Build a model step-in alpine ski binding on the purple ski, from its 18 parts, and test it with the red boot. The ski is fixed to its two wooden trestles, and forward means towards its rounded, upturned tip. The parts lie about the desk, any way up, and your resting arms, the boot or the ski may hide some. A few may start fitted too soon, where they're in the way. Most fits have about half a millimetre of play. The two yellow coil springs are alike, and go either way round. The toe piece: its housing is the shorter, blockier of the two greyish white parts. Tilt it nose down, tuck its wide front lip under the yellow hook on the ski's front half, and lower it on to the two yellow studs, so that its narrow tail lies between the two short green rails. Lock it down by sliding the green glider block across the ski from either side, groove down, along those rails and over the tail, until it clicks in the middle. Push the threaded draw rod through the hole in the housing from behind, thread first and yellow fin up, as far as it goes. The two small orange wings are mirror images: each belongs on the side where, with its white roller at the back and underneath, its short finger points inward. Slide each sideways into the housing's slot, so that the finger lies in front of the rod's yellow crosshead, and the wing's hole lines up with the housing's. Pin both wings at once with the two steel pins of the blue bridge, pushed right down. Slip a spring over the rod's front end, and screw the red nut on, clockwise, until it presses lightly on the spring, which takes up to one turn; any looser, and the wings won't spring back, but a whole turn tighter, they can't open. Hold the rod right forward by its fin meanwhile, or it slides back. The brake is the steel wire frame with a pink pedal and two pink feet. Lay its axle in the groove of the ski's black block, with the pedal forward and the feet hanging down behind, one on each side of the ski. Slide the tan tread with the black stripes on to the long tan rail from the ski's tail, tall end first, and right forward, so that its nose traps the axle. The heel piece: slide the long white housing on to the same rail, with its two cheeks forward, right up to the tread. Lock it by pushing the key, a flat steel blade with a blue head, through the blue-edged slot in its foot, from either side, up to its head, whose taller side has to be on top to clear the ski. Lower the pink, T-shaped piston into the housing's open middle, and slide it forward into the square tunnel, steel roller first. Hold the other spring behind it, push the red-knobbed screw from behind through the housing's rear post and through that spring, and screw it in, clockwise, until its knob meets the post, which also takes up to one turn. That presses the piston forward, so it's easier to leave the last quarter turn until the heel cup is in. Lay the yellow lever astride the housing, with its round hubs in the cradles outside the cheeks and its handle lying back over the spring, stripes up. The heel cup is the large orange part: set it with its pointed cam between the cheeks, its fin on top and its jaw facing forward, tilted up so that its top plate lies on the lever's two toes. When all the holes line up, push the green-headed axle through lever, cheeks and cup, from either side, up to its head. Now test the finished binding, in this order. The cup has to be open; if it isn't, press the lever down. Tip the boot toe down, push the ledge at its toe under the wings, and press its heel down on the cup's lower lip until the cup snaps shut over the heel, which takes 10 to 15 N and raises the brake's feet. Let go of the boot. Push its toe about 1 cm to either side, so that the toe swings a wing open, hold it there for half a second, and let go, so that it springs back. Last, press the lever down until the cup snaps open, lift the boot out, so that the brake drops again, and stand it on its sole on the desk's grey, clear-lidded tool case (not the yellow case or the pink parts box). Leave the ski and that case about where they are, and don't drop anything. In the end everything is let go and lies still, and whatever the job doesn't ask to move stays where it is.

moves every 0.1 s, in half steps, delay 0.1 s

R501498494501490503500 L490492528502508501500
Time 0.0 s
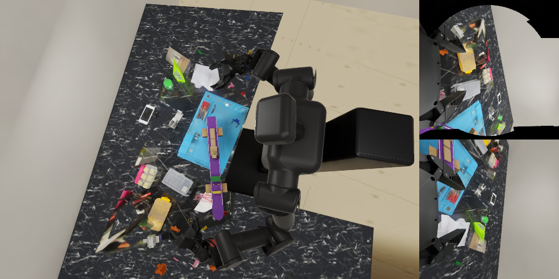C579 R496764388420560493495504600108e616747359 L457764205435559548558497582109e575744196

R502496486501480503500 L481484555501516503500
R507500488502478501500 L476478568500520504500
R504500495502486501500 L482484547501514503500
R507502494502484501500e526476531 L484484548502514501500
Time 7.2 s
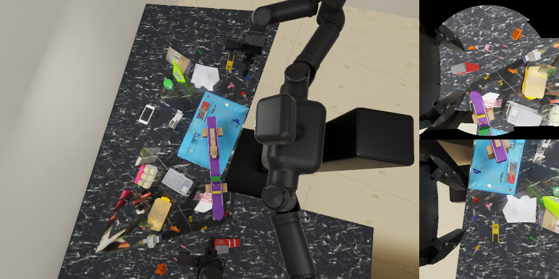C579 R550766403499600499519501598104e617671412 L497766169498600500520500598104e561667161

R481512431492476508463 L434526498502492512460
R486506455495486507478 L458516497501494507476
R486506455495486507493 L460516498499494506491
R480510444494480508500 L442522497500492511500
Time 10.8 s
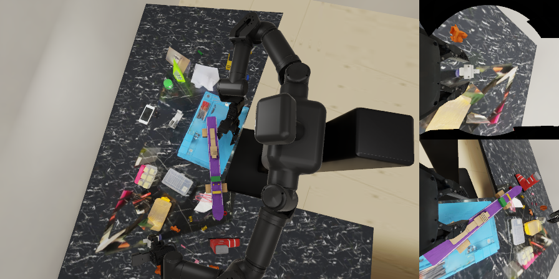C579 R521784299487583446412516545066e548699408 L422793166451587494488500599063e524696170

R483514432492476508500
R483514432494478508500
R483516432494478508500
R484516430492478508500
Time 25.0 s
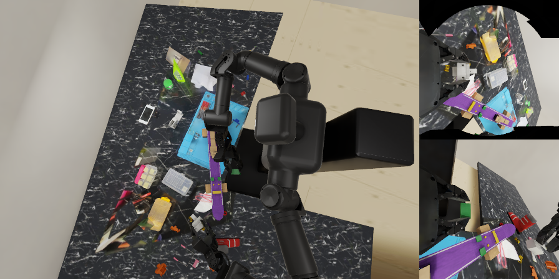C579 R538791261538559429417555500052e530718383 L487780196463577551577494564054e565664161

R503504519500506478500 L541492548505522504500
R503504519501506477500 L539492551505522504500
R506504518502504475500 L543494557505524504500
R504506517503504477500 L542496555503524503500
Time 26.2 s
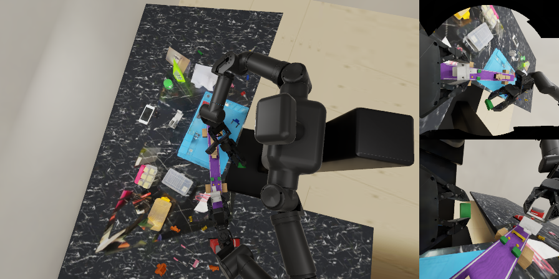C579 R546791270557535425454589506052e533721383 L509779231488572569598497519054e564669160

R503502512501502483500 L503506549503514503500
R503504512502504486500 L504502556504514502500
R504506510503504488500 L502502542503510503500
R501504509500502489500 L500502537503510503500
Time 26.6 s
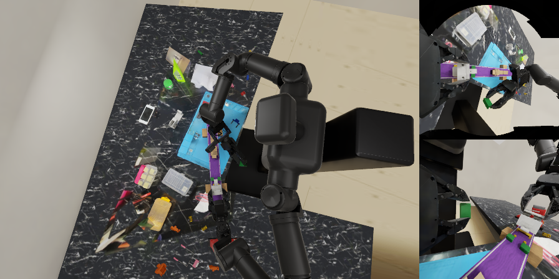C579 R547791272559529425464593507052e533722383 L510781239493571570599499510054e560672160

R498504506501502494500 L500500522
R497504503 L499504513
R497502501 L499512506
R497502501 L499514506
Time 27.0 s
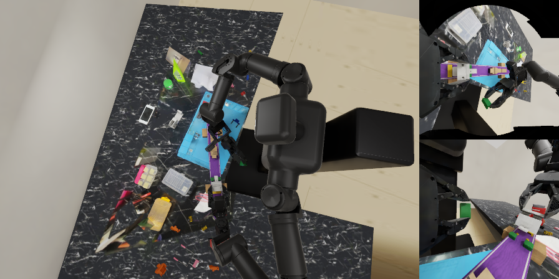C579 R547791273560527424466594507052e534723383 L510783243495570571600499508054e557675160

R497502501 L498512504
R496502500 L499512502
R496502500 L501512503500502500500
R497502501 L501510503
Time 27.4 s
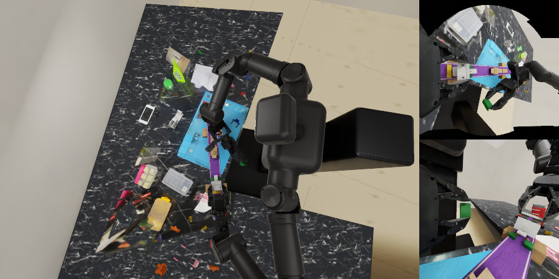C579 R547791273560527424466594507052e534723383 L510785243495570571600499507054e555676160

L501510503
R497502501 L499506502
R497502501
R497502501
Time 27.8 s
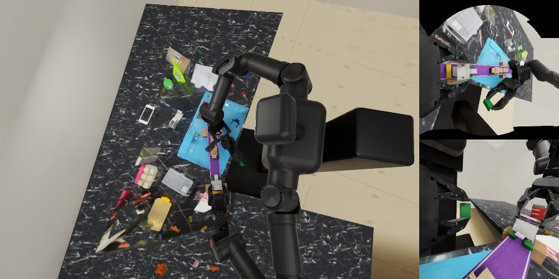C579 R548791273560527424466594507052e534723383 L510786244496570571600499507054e554677160

R497500501
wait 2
L496498500498500504500
L496500500
L499500502497500501500
L500504500494500499500
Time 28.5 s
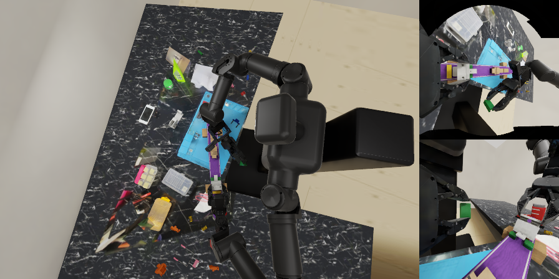C579 R547791273559527424467594507052e534723383 L510787243495571570600500507054e554677160

L500506500489500500500
L498504499485500500500
L497504497480500500500
L498506499480500500500
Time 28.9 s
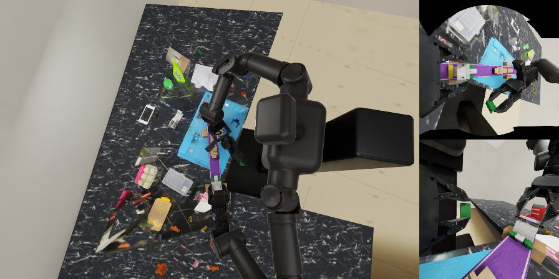C579 R547791273559527424466594507052e534723383 L510788243495578562600500507054e554677160

L500506504481500498500
L500504504489502500500
L499504506489502500500
L499506506486500498500
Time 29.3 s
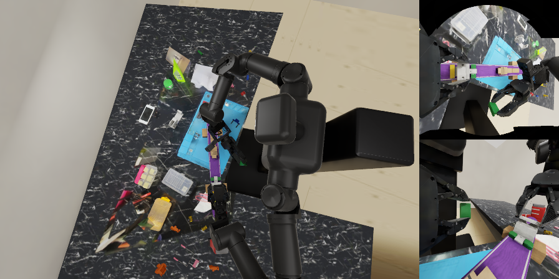C579 R547791273559527424466594507052e534723383 L509790244496584553600500507054e552678160

L499504506489500500500
hold
hold
hold
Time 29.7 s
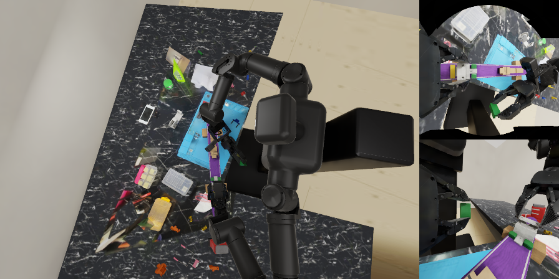C579 R547791273559527424466594507052e534723383 L509790244496587549600500507054e551679160

hold
L499500502500500500514
L499500502500500500509
L500498500500500500506
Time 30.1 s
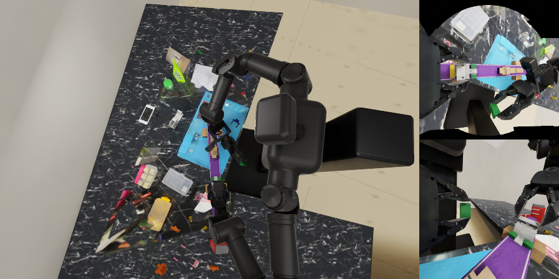C579 R547791273559527424466594507052e534722383 L509790244496587549600500507062e550679160

hold
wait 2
R491486492500498515500
R482472481500496530500
R476464475497494538500
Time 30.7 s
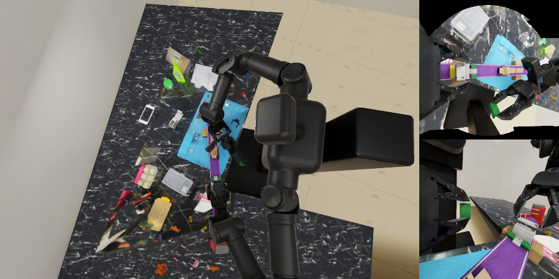C579 R546789271557534425457590508052e533721384 L509790244496587549600500507062e551679160

R478472475497494538500
R480480476500494537500
R480484476500494537500
R478486475497494538500
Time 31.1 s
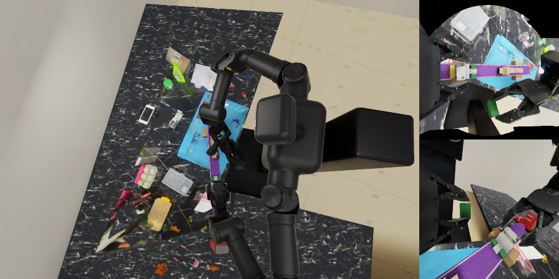C579 R541786267548549427434574506052e531717385 L509790244496587549600500507062e551679160

R480488474498492536500
R483492473498492536500
R481494472497494538500
R485496474498494536500
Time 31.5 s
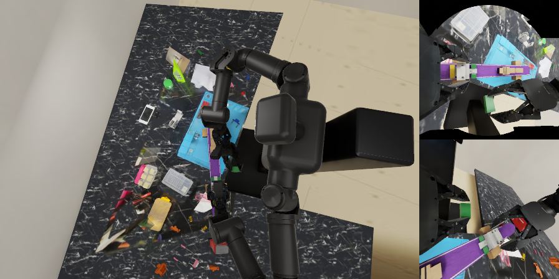C579 R535785262536560429416553503052e529715384 L509790244496587549600500507062e551679160

R485498474498492536500
R486502472498492536500
R488504473499494534500
R489508474499492534500
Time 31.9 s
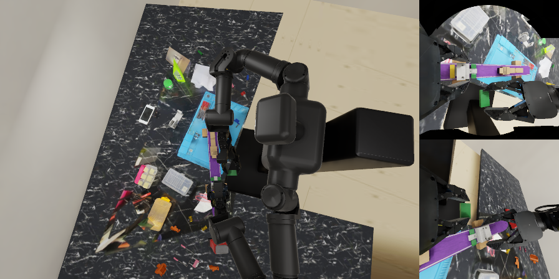C579 R531786258521568430404529499052e527715382 L509790244496587549600500507062e551679160

R487512475500492537500
R489522476499494532500
R493526480498494525500
R498528484498494519500
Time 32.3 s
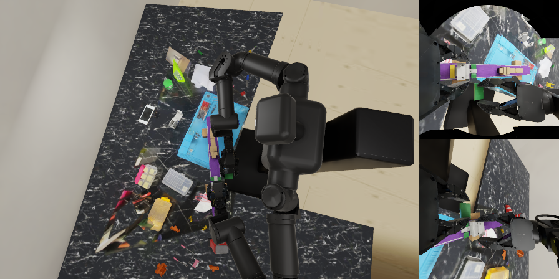C579 R526789253507571430400505495052e526716378 L509790244496587549600500507062e551679160

R500520489500496511500
R501516494
R498516495
R499518497
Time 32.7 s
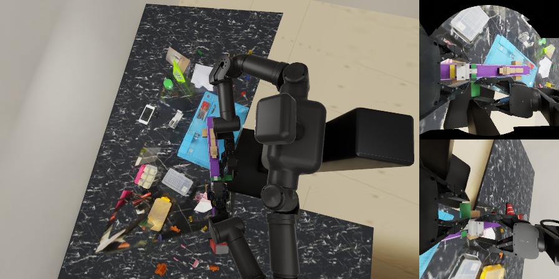C579 R525793252504571430400499494052e525717377 L509790244496587549600500507062e551679160

R502514496
R502514496500500500500
R502514496
R502514496
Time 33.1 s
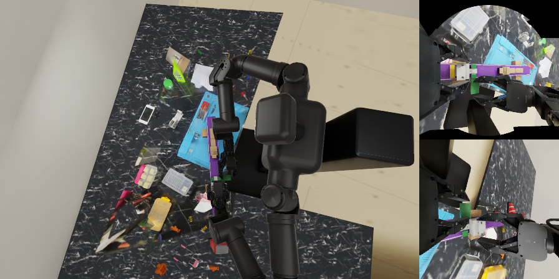C579 R524796252504571430400499494052e526718376 L509790244496587549600500507062e551679160

R502508496
R504504495
R504502495
R505502498
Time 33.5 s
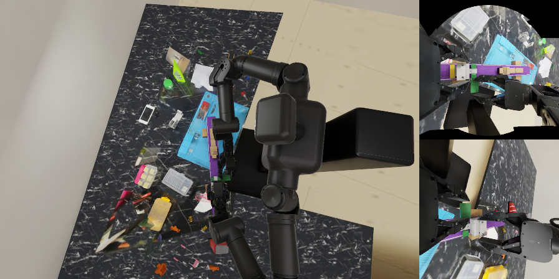C579 R524797252504572430400499494052e526718376 L509790244496587549600500507062e551679160

R505500498
R505500498
R505500498
R505500498
R505500498
R505500498
R503500497
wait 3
L504466486501498498500
L506432470502498496500
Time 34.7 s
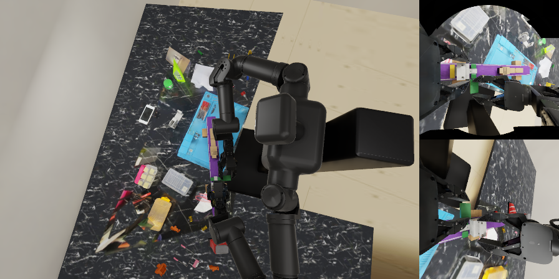C579 R524797252504571430400500494052e526719375 L511788243498587549600498507062e553677160

L510416487508490486500
L519414512515484476500
L521422522515482474500
L519432521513482475500
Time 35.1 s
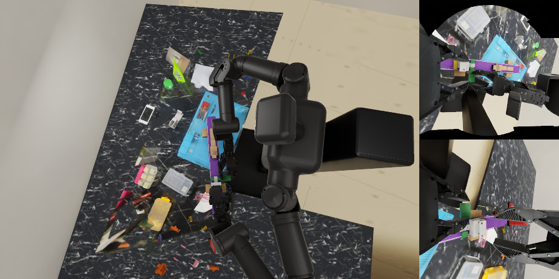C579 R524796252504571430400500494052e526719375 L515771244506582557597481517062e563670160

L522448520514484473500
L522458520515484474500
L523470518514482471500e513508499
L521476518514480471500e511510500
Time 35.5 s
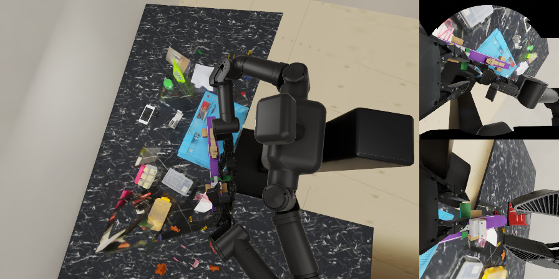C579 R524797252504571430400500494052e526719375 L522761248516572567587458525062e567669161

L522482520516480472500
L525486517514482471500
L527490518513482469500
L529494519513482469500
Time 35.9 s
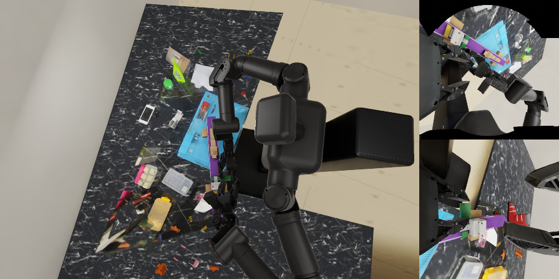C579 R524797252504571430400500494052e526719375 L527757254520560578572437530062e568670161

L529498519515482469500
L529500519515480469500
L531502520514480467500
L532506518514482467500
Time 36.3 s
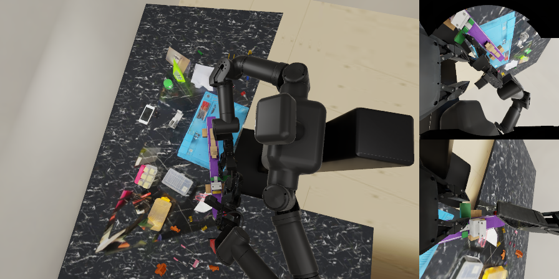C579 R524797252504571430400500494052e526719375 L533755258520546587552420530062e567671160

L530510517515482469500
L531510520515482469500
L533514520514482467500
L533516519514482467500
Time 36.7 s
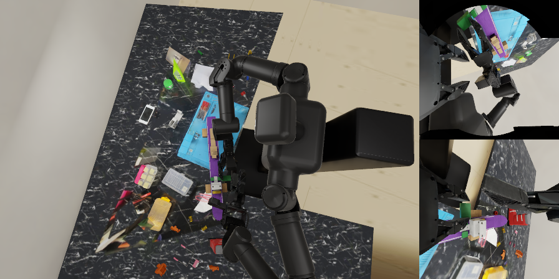C579 R524797252504571430400500494052e526719375 L538756263517531594529408525062e563673160

L533520519516482468500
L533524519516482468500
L535530519515482465500
L535532519514482467500
